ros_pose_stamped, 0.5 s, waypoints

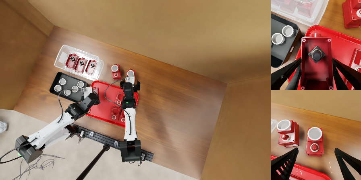R 503 -42 104, 70 22 -68, 29 -96 0, 93. L 303 184 97, 43 20 -88, 40 -92 -1, 67. Camera 365 -132 944, 10 4 -99, 34 -94 0
right_pose: {position: {x: 0.5026, y: -0.0421, z: 0.1041}, orientation: {x: -0.906, y: -0.136, z: -0.397, w: 0.059}}
right_gripper: {position: 0.0926}
left_pose: {position: {x: 0.3031, y: 0.1839, z: 0.0975}, orientation: {x: -0.949, y: -0.195, z: -0.239, w: 0.057}}
left_gripper: {position: 0.0669}

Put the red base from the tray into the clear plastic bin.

right_pose: {position: {x: 0.4953, y: -0.0391, z: 0.0873}, orientation: {x: -0.910, y: -0.134, z: -0.388, w: 0.057}}
right_gripper: {position: 0.0824}
left_pose: {position: {x: 0.3225, y: 0.1969, z: 0.1823}, orientation: {x: -0.948, y: -0.175, z: -0.265, w: 0.033}}
left_gripper: {position: 0.0257}
